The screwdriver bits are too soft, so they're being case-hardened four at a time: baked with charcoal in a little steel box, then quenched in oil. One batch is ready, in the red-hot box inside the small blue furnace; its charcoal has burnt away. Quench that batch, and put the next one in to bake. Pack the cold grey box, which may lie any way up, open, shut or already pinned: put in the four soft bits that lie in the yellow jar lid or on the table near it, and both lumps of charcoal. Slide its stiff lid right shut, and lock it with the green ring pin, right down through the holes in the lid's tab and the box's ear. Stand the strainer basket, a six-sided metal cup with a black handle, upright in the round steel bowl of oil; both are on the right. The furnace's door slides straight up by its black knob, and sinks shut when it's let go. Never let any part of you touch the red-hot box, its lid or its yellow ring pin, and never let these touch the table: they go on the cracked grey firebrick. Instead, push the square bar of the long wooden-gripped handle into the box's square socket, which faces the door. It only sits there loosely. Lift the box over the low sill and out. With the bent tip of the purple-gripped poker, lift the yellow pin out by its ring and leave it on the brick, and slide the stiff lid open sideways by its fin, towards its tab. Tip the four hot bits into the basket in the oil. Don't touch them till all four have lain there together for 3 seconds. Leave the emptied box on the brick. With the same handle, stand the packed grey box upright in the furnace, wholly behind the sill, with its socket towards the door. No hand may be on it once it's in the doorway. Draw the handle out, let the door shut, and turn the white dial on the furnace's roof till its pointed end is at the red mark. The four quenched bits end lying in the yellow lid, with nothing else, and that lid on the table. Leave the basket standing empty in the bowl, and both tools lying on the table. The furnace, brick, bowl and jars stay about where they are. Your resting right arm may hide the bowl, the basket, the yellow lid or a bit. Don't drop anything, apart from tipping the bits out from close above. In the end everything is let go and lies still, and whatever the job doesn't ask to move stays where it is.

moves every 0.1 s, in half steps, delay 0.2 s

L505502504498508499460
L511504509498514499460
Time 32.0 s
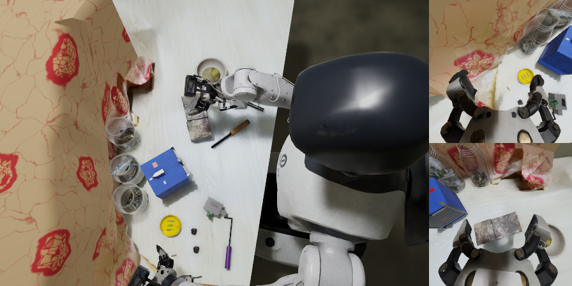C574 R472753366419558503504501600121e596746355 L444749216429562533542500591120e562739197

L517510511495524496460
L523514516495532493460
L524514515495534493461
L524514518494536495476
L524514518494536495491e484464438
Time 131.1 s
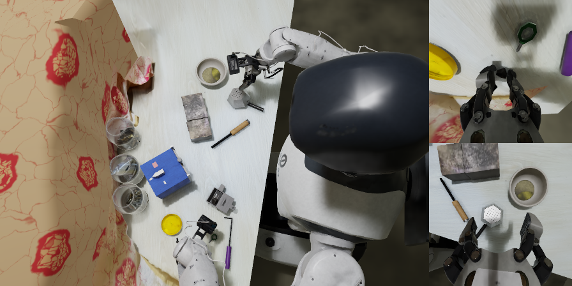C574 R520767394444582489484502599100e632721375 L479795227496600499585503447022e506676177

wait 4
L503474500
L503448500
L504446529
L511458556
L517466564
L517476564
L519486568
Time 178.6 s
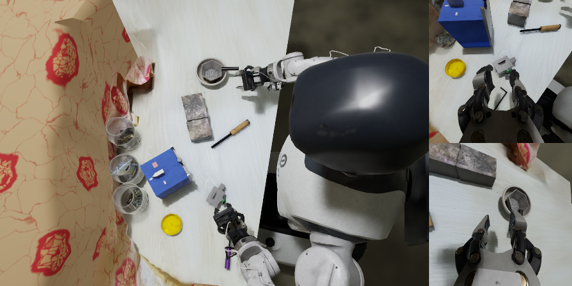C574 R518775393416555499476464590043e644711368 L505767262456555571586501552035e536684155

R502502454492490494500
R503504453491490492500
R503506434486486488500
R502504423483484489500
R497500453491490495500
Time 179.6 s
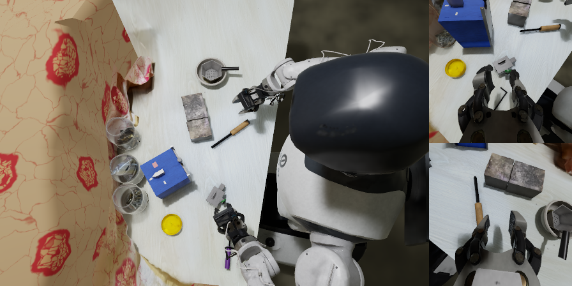C574 R518778361430563466450491586043e640710375 L505767262456555571586501552035e536684155

R498514449492490491500
R497512451492490491500
R498510459492490494500
R499508470495492496500
R498514483e491516495
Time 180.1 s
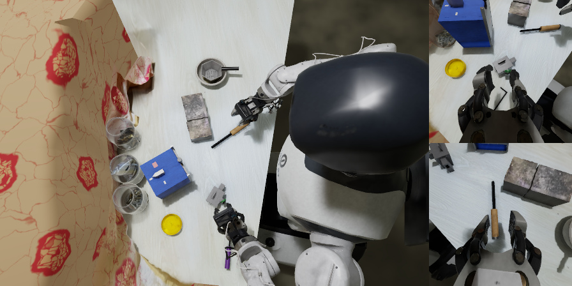C574 R518780350438565456442500581043e636713379 L505767262456555571586501552035e536684155

R495516491e492516494
R495516493
R495512493498500499500
R497512495
R495512496
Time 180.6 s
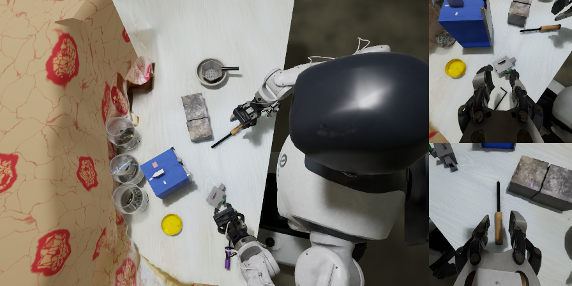C574 R517784347440566454440501580043e633716379 L505767262456555571586501552035e536684155

R497512495
R497508497
R498504499
hold
hold
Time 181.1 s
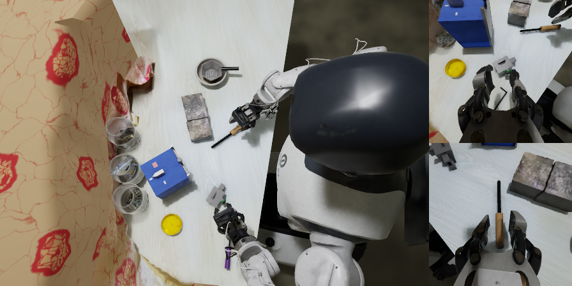C574 R517786346440566454440502580043e632717379 L505767262456555571586501552035e536684155

hold
R497514497
R495528496
R497522497
R497518497
R495520496
R498520496
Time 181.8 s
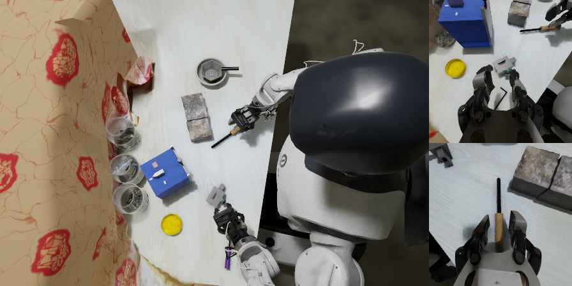C574 R516790346440566454440502580043e631719378 L505767262456555571586501552035e536684155

R497514497
R498512499
R498512499
R498514499
R497514497
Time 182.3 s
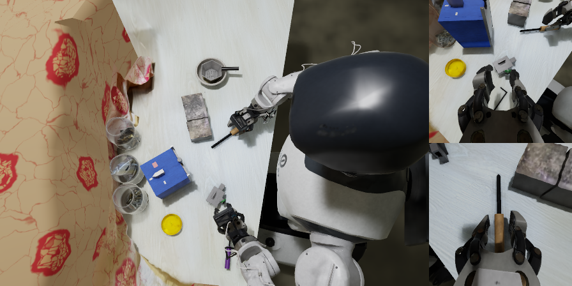C574 R515794345440566454440502580043e630721377 L505767262456555571586501552035e536684155

R498510499
R498504499498498499460
R500502500498498499460
R502502501500500500471
R502502501500500500478
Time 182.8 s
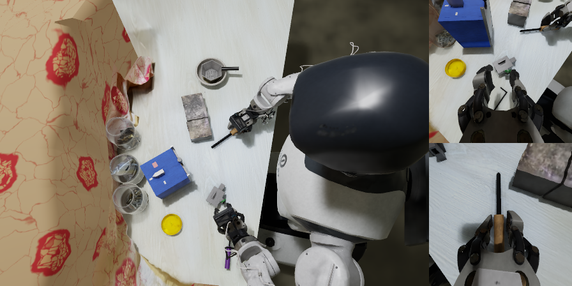C574 R515796345440565453440502580023e628722377 L505767262456555571586501552035e536684155

R503502500501500498478
R503502500501500498478
hold
hold
hold
